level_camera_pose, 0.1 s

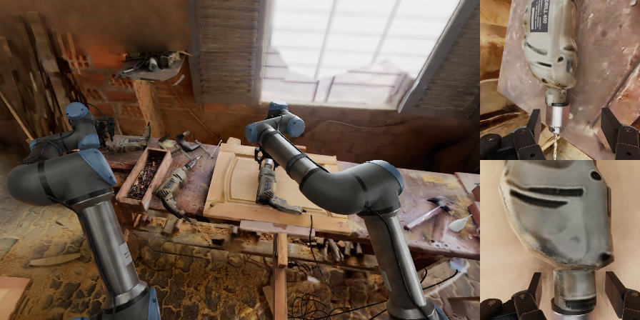R 157 885 821, -7 95 -29, -97 0 25, 61. L -645 881 972, -6 91 41, 24 41 -88, 59. Camera 995, 2 71 70, 100 -3 0
R539721455493595471403500525061 L339720493494591541524541412059

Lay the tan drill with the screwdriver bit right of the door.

R539722455493595470403501525021 L343708482494591540524541412069
